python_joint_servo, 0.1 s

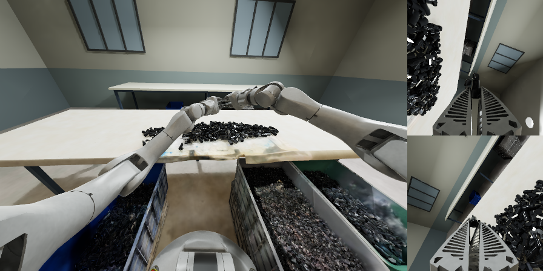R joints 25 -56 -67 -103 144 3 -39, 794 -112 260, 87 36 -34, -8 -58 -81, 23. L joints 2 15 40 -86 -149 -18 24, 817 -94 252, 84 -54 -7, 26 29 92, 23. Base. Camera 38 23 463, 85 0 -52, 2 -100 3
right.servo_j([0.435, -0.977, -1.165, -1.789, 2.516, 0.055, -0.673])
right.gripper.move(0.023)
left.servo_j([0.028, 0.254, 0.698, -1.498, -2.603, -0.314, 0.419])
left.gripper.move(0.023)
base.move(0.000, 0.000, 0.000)

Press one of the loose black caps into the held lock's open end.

right.servo_j([0.435, -0.990, -1.161, -1.803, 2.519, 0.055, -0.681])
right.gripper.move(0.000)
left.servo_j([0.028, 0.256, 0.699, -1.497, -2.603, -0.313, 0.420])
left.gripper.move(0.000)
